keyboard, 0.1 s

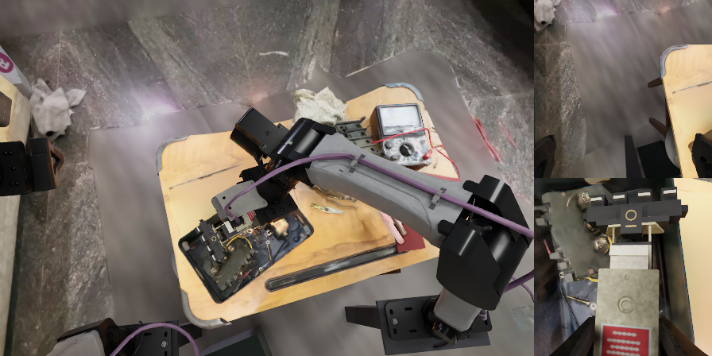R -28 683 165, -39 89 -26, -51 3 86, 37. L -352 496 195, -3 88 48, 100 -1 9, 90. Camera 798, 0 95 33, 100 0 0

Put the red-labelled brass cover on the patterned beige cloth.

R> d3 r2 w4 e3 x4
